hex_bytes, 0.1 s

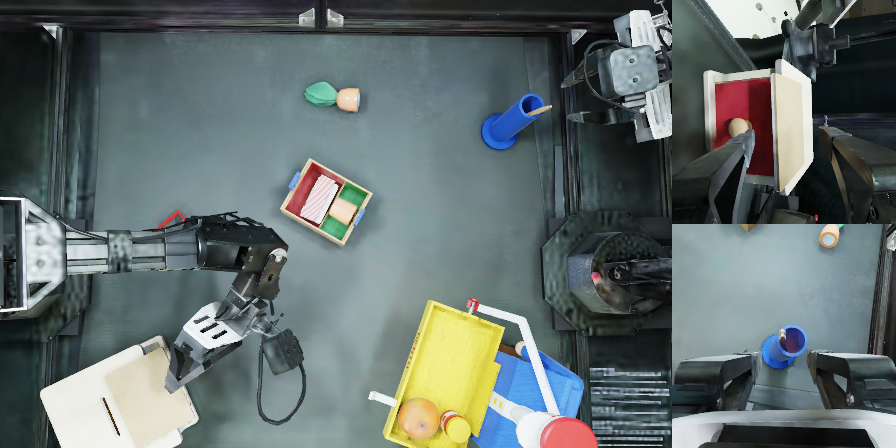R 344 639 241, -51 86 2, -21 -15 97, 36. L -180 706 -133, -50 32 -80, -31 -93 -18, 52. Camera 835, 4 99 11, 100 -4 0

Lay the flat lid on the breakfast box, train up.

80080080080080080074C7FD80C7FE80B7FF80138F
